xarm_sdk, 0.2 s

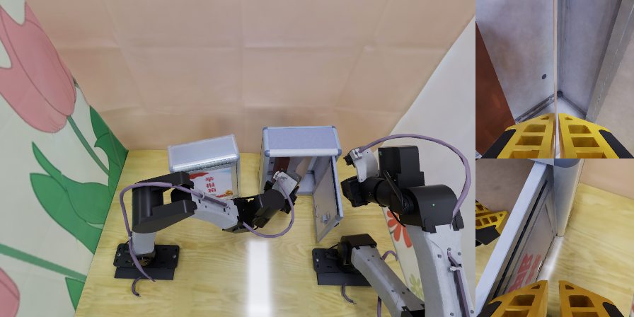R 148 -271 246, 54 20 -82, 34 -94 0, 7. L 211 -147 129, 74 -63 -25, -65 -76 1, 1. Camera -163 1 873, 53 3 -85, 3 -100 -2
right.set_servo_cartesian([148.2, -270.8, 245.8, -179.7, -34.9, 19.6])
right.set_gripper_position(61)
left.set_servo_cartesian([210.8, -146.7, 129.4, 177.2, -75.6, -37.6])
left.set_gripper_position(12)

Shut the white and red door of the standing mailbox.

right.set_servo_cartesian([148.2, -270.9, 245.6, -179.7, -34.9, 19.6])
right.set_gripper_position(59)
left.set_servo_cartesian([226.6, -162.4, 139.5, 171.2, -76.3, -33.3])
left.set_gripper_position(2)
